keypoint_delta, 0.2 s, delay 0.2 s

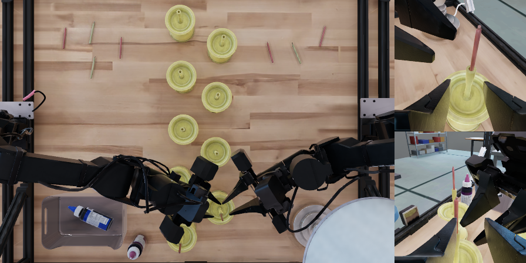R 70 696 -159, -83 18 -53, -54 -1 84, 24. L 33 729 -171, 75 51 -41, -47 -2 -88, 28. Camera 852, 0 100 0, 100 0 0

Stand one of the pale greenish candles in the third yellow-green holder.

R490483515512519492504518498 L484486516499502498501503507
